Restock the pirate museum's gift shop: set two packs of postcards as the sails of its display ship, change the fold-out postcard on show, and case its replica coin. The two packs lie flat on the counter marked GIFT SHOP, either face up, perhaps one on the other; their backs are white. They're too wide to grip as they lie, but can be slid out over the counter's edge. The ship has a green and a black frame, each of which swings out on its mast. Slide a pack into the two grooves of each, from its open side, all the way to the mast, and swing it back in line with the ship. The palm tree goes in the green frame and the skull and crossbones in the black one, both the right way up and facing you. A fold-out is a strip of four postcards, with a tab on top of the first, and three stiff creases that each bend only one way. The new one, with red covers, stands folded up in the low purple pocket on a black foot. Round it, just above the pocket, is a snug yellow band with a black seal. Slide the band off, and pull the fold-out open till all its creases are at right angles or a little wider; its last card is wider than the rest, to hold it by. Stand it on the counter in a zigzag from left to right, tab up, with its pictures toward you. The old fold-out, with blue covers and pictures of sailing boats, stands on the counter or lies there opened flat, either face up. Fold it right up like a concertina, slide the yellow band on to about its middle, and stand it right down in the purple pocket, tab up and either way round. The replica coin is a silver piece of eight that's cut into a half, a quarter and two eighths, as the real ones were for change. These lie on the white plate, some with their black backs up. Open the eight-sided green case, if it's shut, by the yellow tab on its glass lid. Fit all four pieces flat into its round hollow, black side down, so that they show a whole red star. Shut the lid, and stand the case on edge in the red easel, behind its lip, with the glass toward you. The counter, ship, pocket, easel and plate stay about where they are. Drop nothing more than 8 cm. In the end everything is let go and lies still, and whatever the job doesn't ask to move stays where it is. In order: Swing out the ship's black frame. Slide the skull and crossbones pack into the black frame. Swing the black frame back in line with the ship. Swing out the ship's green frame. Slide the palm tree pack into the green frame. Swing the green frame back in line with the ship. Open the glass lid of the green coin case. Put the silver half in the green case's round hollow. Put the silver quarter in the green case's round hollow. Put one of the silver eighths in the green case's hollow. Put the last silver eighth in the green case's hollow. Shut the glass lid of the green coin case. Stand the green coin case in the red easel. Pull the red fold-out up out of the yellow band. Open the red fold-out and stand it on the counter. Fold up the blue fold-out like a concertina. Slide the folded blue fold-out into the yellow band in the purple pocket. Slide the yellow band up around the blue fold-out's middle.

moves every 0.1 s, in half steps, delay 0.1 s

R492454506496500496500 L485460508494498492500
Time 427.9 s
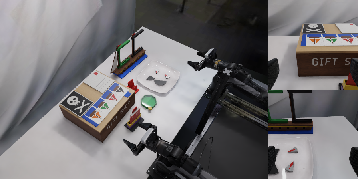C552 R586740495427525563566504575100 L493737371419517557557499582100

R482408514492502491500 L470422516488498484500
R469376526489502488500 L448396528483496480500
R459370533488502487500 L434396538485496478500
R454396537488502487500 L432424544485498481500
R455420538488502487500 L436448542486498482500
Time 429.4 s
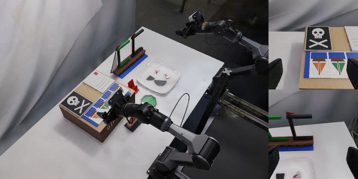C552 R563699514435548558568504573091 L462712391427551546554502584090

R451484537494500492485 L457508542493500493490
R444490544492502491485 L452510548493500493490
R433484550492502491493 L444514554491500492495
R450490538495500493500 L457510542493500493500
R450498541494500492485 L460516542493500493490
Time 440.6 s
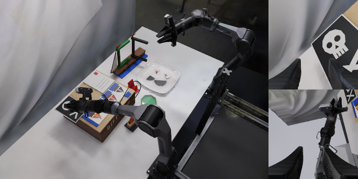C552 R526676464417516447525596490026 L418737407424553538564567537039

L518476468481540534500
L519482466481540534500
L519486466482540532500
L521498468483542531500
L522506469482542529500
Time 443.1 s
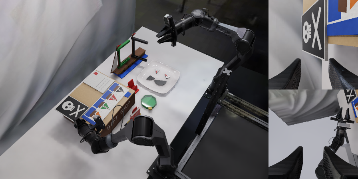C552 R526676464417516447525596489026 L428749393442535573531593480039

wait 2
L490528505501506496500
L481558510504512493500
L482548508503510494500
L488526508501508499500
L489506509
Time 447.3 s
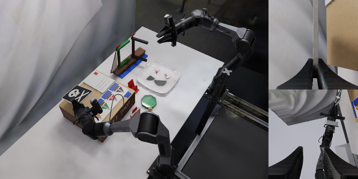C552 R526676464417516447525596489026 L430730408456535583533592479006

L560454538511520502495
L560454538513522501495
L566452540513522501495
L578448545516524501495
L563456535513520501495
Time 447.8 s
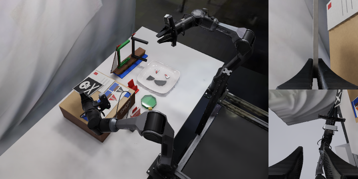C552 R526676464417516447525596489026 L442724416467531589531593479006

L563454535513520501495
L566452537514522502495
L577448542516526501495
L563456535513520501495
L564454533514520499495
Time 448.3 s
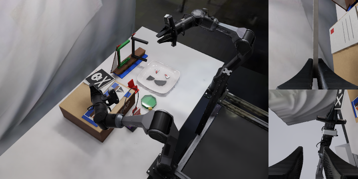C552 R526676464417516447525596489026 L454718423479527594528594480006

L567452536514522499495
L579446541516524501495
L561454531514520499495
L561454531514520499495
L566450535515520498495
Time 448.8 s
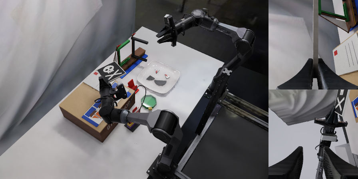C552 R526676464417516447525596489026 L466713429491523597526594480006

L576444541517522499495
L561450531517518499495
L561448531515518498495
L566446532515520498495
L573444536517522496495
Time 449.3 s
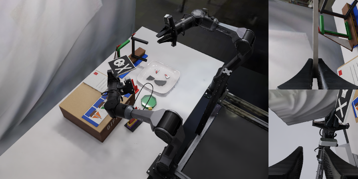C552 R526676464417516447525596489026 L478708436502519598525595481006

L558446528517518499495
L550446526517516499495
L544448523516514501495
L541450520514514499495
L536452516514512499495
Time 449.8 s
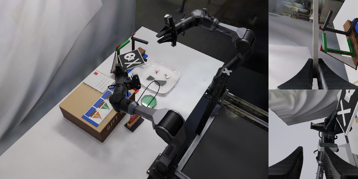C552 R526676464417516447525596489026 L488704442513515598523596482006

L532454512514512499495
L528458511514510499495
L525458509513508498495
L522460509513508498495
L522460509513508498495
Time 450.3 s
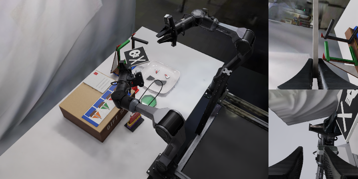C552 R526676464417516447525596489026 L493702444518513598523596483006

L522460509514508499495
L517464505511506499495
L513466504511506499495
L509468502511504499495
L508468500511504499495
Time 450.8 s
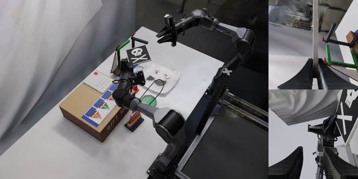C552 R526676464417516447525596489026 L495700445520512597523596484006

L508470500511504499495
L507470501510504498495
L506474500508504500495
L503482500506502503495
L503492500
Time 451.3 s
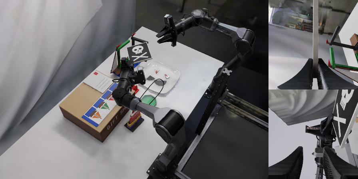C552 R526676464417516447525596489026 L496697446521508597523596487006

hold
hold
hold
hold
R491526513499500501500
R482552527
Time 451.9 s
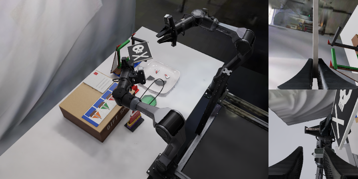C552 R526677464417516447525596489026 L496696446521507597523597488006

R476570535497500503500
R482552529
R485550529
R485548529499502504500
R485552529
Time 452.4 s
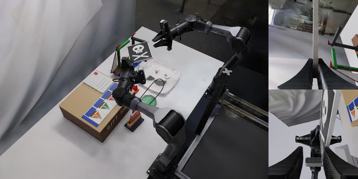C552 R522688469417514446525596487026 L496696446522507597522597488006

R487544526
R494524516
R499508507
hold
hold
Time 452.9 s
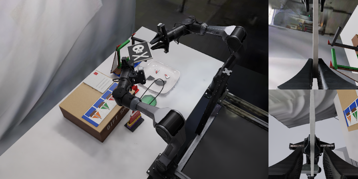C552 R520695473416513447524596486026 L496696446522507597522597488006

R493502493
R482504487
R481504488
R480502490
R480500493
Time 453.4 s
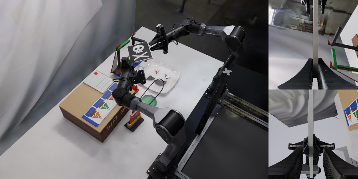C552 R518696471417513446524596486026 L496696446522507597522597488006

R478498491
R478496491
R484494494
R484494494
R484496494
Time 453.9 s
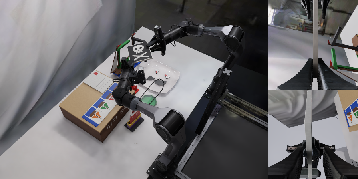C552 R515696470417513447524596486026 L496696446521507597522597488006

R486496495
R491494498
R494494500500502503491
R494494500500502503491
R496494499
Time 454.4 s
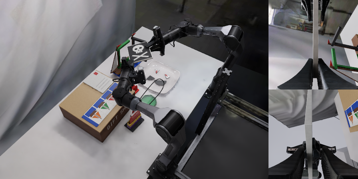C552 R514696469416513447524596485020 L496696446521507597522597488006

R496498499
hold
hold
R499498499501500501482
R500498500501500501482
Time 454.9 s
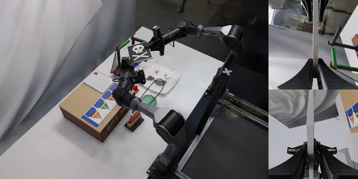C552 R514696469416512447523596485012 L496696446521508597522597488006

R500500500501500499495
R500500500500500500495
R500500500500500500495
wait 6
L500500500500500500514
L500500500500500500512
L500500500500500500508
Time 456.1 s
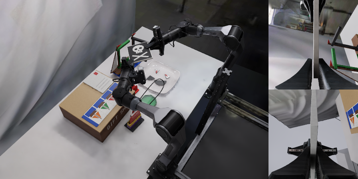C552 R513696469416512448523596486006 L496696445521507597522597488013

L500506500
L500506500
L500506500
L498506493499500499510
L496504486499500499510
R509498502 L496504486499500499505
R516496506 L499506489
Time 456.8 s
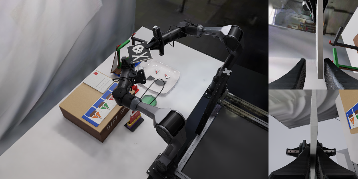C552 R513696469416512448523596486006 L496695445521506598522597489026

R529498510505500497495 L499512477
R542498516511504494495 L498516463497502500500
R540502512521508492495 L510542471496502507500
R534510507525510490495 L523568486498502514500
R526512504526512489495 L530580497498502517500
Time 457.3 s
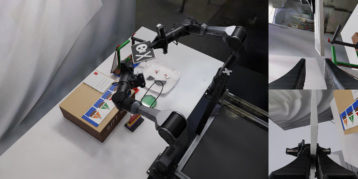C552 R519696471415519450526596493006 L496698441520507598521597489026

R522514509528514490495 L531584504498500517500
R523516510529516491495 L527584506500496518500
R522518509528516490495 L524582506498496517500
R522520512529516491495 L524586506498496517500
R522522514531518493495 L526590507497496516500
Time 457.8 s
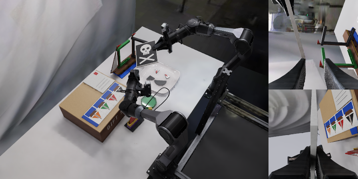C552 R523699471414534462533594509006 L503713441520509598507599489026

R524522516529516494495 L523590507497496516500
R528528520535518494495 L514562505496498510500
R530534524541518493495 L504536501496498504500
R531536531547520496495 L500520500
R530536538548520497495 L500518500
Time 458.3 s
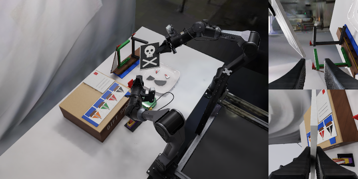C552 R529706473414547479541587528006 L507724442518511598498599489026

R528532541550518501495 L503516500
R525530541550516504495 L503518500
R522526541553512507495 L500514500
R521522543553510507495 L500510500
R518518543553508510495 L500504500
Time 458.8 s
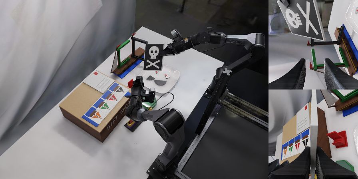C552 R535715478414551503545573551006 L507726442517513598499599487026

R517516544554508511495
R515514549556508512495
R513512552556506512495
R515518559553504510495
R518526564554504505495
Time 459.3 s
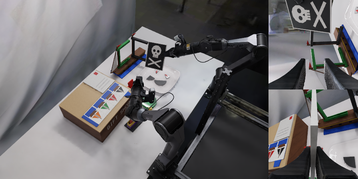C552 R539723486414546522546553571006 L507726442517513598499599487026

R511514550540502506495
R511522550537500504495
R511532553536500502495
R511532548534498501495
R511542542533496500495
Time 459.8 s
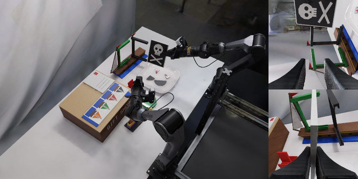C552 R543732497415540535548531582006 L507726442517513598499599487026

R511548539533492500495
R511552536533490500495
R507534522524490500495
R501526517521494503495
R501522517520496505495
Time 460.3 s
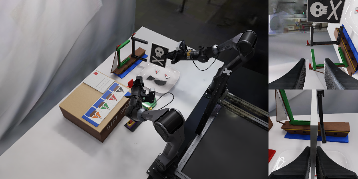C552 R546744504416537539547515587006 L507726442517513598499599487026

R501522520520498505495
R504516520516502506495
R501510517513502506495
R502506515510502507495
R504504514510502507495
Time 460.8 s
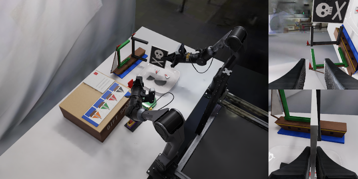C552 R546750507415535541545506589006 L507726442517513598499599487026

R503504511509502505495
R503504511509502505495
R505504512509502505495
R503500511507502507495
R502494507506502505495
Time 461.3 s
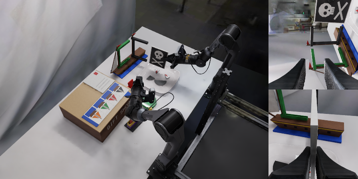C552 R546753508416533542546502589006 L507726442517513598499599487026

R502490504505502507495
R503490503503500505495
R501490501503500505495
R501490501
R500492500
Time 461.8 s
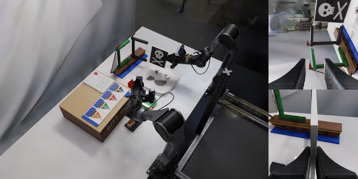C552 R546753509416531544547502588006 L507726442517513598499599487026

R500496500
hold
hold
hold
hold
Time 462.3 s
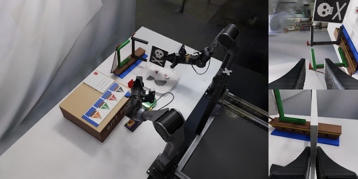C552 R546752509415530544547502588006 L507726442517513598499599487026

R497500503
R493500507
R489498509
R484496509503498500495
R485494508
R490498505
R493498502
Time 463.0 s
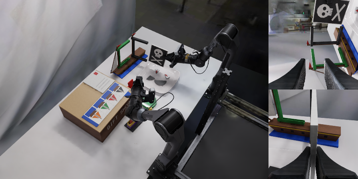C552 R545752511415529544547501588006 L507726442517513598499599487026

R494500500
R496500502
R496498502
R496498502
hold
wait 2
